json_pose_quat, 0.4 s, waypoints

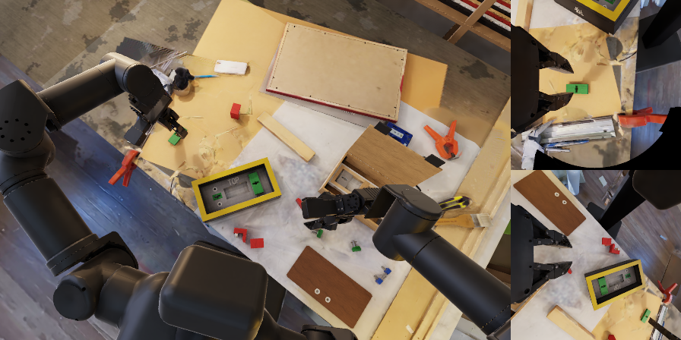R 318 -152 140, -15 33 -93, 90 44 1, 35. L 447 358 64, 7 -4 -100, 23 97 -3, 51. Camera 158 -38 957, 27 9 -96, 36 -93 1
{"right": {"position": [0.318, -0.152, 0.140], "rotation": [0.155, -0.519, -0.834, -0.101], "gripper": 0.035}, "left": {"position": [0.447, 0.358, 0.064], "rotation": [0.036, 0.116, 0.992, -0.017], "gripper": 0.051}}

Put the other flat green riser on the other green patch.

{"right": {"position": [0.318, -0.153, 0.140], "rotation": [0.154, -0.519, -0.834, -0.101], "gripper": 0.036}, "left": {"position": [0.451, 0.377, 0.053], "rotation": [0.003, 0.118, 0.993, -0.001], "gripper": 0.052}}
